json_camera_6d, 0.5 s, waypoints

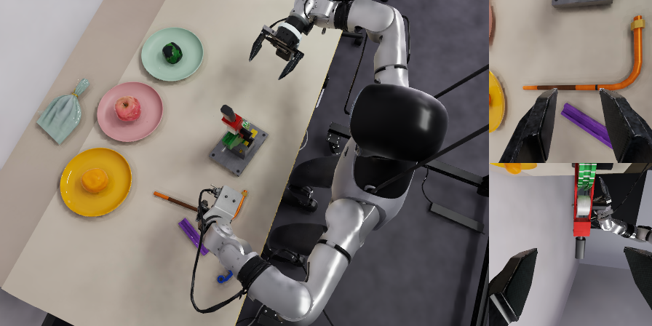R 53 -232 864, -56 83 -3, 82 55 -15, 80. L -80 108 869, -16 -26 95, 83 50 27, 38. Camera 972, 0 -30 -96
{"right": {"position": [0.053, -0.232, 0.864], "rotation": [0.108, 0.105, 0.989, 0.819, 0.554, -0.149], "gripper": 0.080}, "left": {"position": [-0.080, 0.108, 0.869], "rotation": [0.542, -0.829, -0.134, 0.825, 0.496, 0.270], "gripper": 0.038}}

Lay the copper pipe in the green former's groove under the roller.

{"right": {"position": [0.053, -0.231, 0.864], "rotation": [0.108, 0.105, 0.989, 0.819, 0.554, -0.149], "gripper": 0.081}, "left": {"position": [-0.024, 0.127, 0.907], "rotation": [0.306, -0.914, -0.265, 0.933, 0.344, -0.107], "gripper": 0.038}}
